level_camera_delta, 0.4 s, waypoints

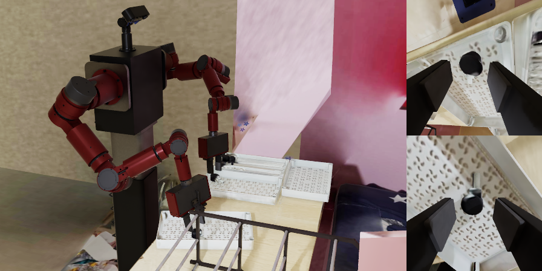R -27 795 1323, 19 98 -5, -70 9 -70, 45. L 47 794 1759, 3 99 -16, 64 10 76, 44. Camera 851, 0 34 94, 100 0 0

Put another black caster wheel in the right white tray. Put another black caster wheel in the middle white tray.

R501478499500500500499 L501477500500500500499
